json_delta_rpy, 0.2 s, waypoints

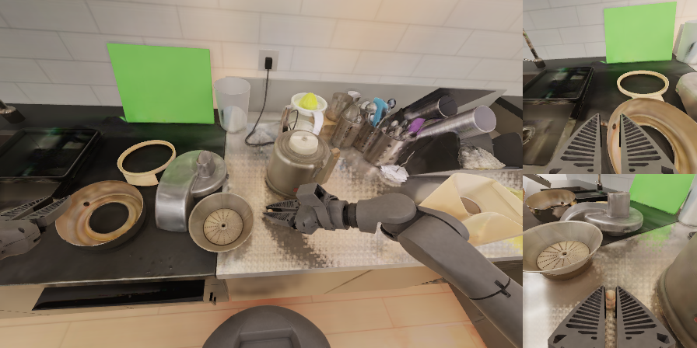R 525 6 21, 40 68 -62, 86 -51 0, 17. L 520 547 119, 85 9 -52, 6 -99 -9, 32. Camera 230 94 563, 64 -11 -76, -8 -99 7

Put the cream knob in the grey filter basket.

{"right": {"position": {"x": -6.5, "y": -10.2, "z": 20.6}, "rotation": {"roll": 0.0, "pitch": 0.0, "yaw": -0.1}, "grip": 0.10}, "left": {"position": {"x": 0.0, "y": -0.2, "z": 0.0}, "rotation": {"roll": 0.0, "pitch": 0.0, "yaw": -0.1}, "grip": 0.28}}
